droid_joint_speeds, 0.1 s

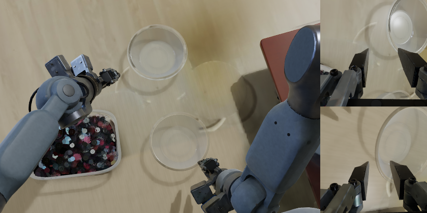R joints 12 78 -128 110 64 -34 49, 276 -87 93, 43 17 -89, 84 30 46, 30. L joints 13 -53 50 -74 -124 22 -29, 560 75 147, 33 -40 -85, 15 -87 47, 39. Camera 110 79 1428, 26 -8 -96, -29 -96 0

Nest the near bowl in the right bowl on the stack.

[-0.18, 0.14, 0.01, -0.43, -0.05, 0.13, -0.20, 0.71, 0.00, 0.00, 0.00, 0.00, 0.00, 0.00, 0.00, 0.60]
